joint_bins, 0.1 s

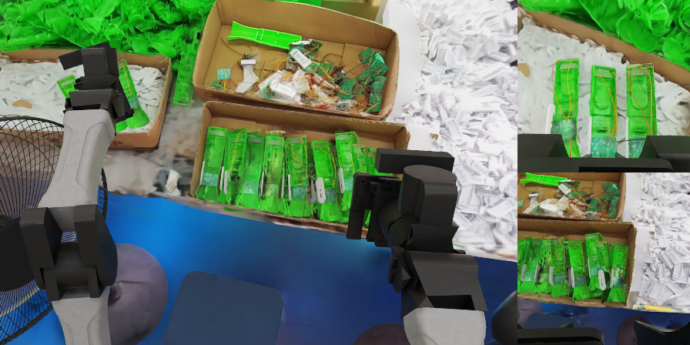R joints 0 72 71 -41 1 0, 335 -203 230, 74 -2 -67, -1 -100 1, 74. L joints 7 139 127 -35 -16 -15, 595 312 95, 62 35 -70, 49 -87 -1, 25. Camera 49 -12 891, 47 1 -88, 5 -100 2

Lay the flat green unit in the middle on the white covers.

128 128 128 128 128 128 255 128 128 126 129 128 127 63
